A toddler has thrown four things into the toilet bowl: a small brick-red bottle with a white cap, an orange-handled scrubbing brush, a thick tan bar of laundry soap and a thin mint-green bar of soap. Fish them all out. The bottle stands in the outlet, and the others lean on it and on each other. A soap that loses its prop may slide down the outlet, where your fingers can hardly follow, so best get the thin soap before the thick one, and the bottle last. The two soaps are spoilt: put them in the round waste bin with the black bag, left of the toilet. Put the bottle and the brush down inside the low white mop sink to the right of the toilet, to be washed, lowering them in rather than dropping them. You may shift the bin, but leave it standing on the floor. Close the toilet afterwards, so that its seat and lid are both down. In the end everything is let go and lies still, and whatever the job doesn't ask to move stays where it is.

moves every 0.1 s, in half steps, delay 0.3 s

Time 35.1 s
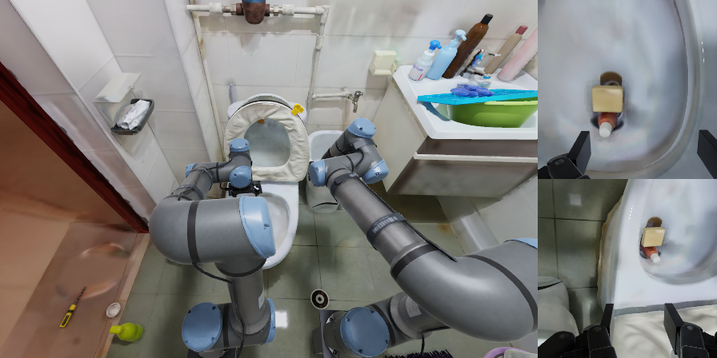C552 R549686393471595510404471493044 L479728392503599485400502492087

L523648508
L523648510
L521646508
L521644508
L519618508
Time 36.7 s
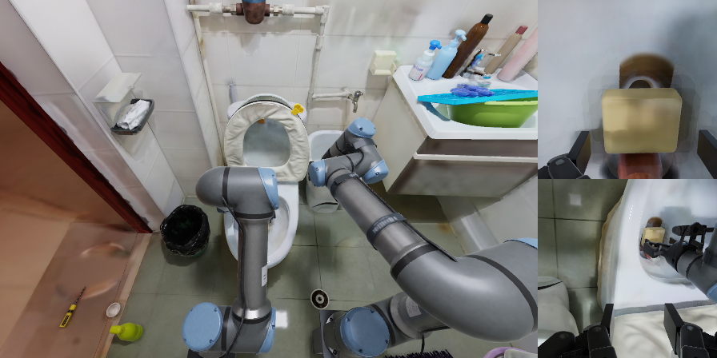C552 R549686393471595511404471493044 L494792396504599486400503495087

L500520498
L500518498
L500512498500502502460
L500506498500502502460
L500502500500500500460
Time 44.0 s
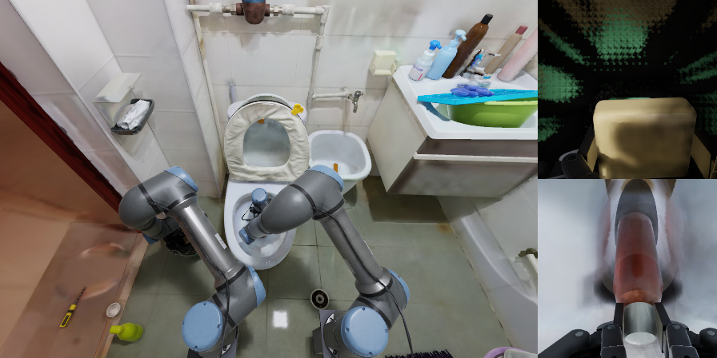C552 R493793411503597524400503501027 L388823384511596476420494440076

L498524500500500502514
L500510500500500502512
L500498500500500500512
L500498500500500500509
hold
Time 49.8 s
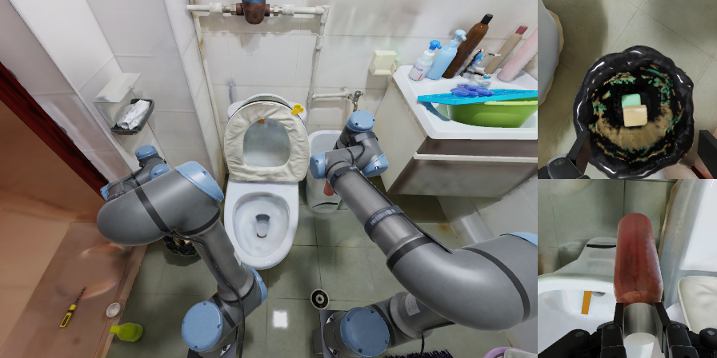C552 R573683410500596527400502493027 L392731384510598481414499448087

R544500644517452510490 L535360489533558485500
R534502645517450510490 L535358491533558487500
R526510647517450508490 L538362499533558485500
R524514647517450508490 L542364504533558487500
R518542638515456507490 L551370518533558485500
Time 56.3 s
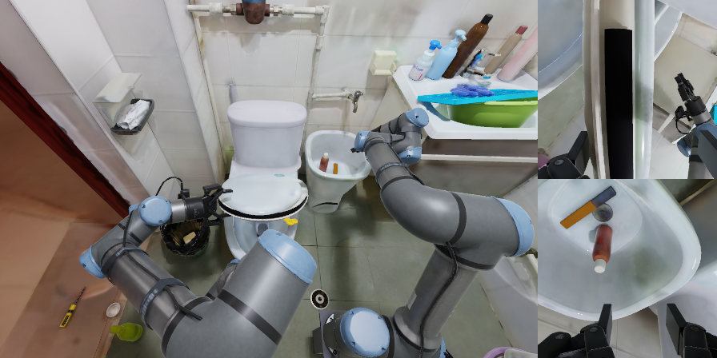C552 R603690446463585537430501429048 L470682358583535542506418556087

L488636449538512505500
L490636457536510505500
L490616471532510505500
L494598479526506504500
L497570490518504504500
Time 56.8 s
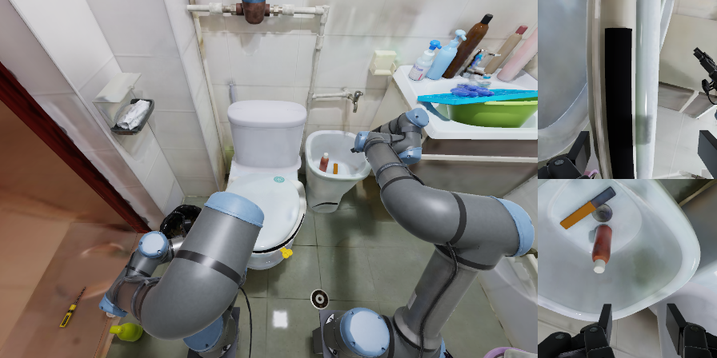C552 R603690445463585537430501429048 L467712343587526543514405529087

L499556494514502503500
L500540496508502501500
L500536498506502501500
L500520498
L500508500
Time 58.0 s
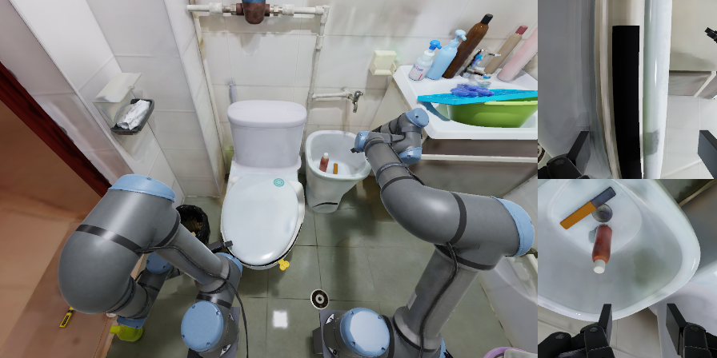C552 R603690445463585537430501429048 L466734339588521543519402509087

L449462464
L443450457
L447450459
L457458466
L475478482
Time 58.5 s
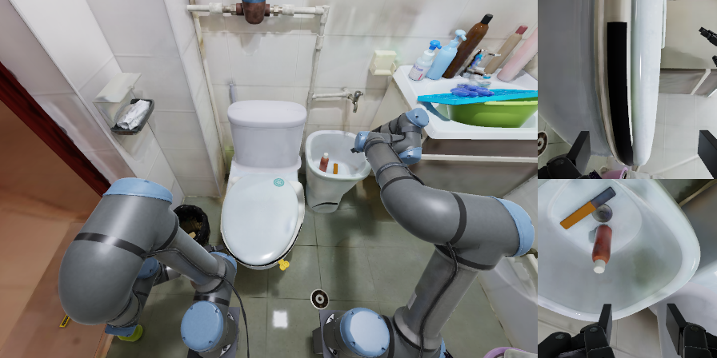C552 R603690445463585537430501429048 L457729332588521543518402509087

L489490493
hold
hold
hold
hold
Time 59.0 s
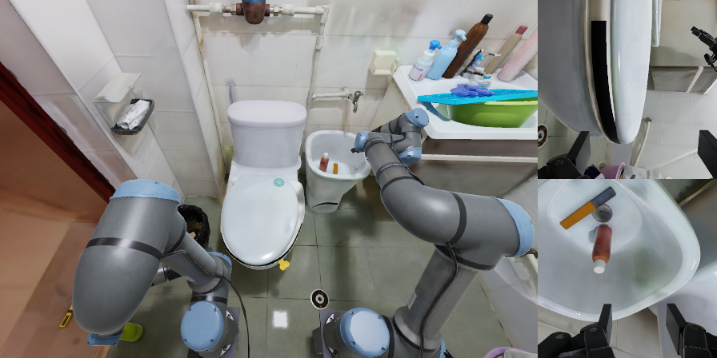C552 R603690445463585537430501429048 L450722327588521543519402509087

hold
hold
hold
hold
hold
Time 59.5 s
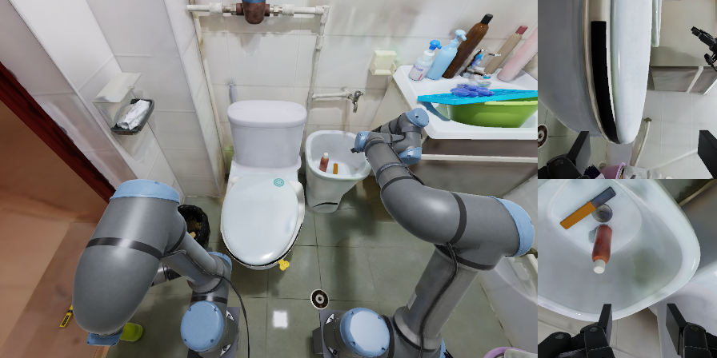C552 R603690445463585537430501429048 L450722327588521543519402509087

hold
hold
hold
hold
hold
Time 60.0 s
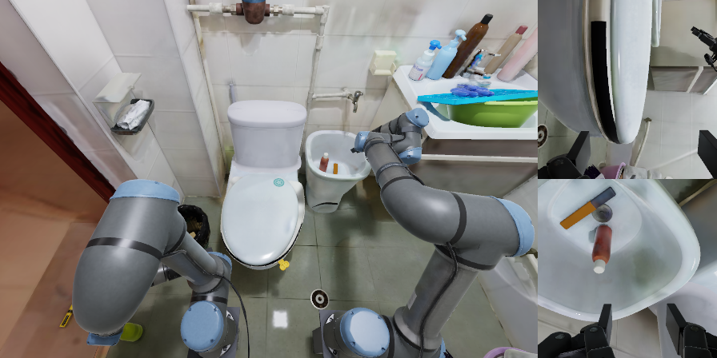C552 R603690445463585537430501429048 L450722327588521543519402509087

done
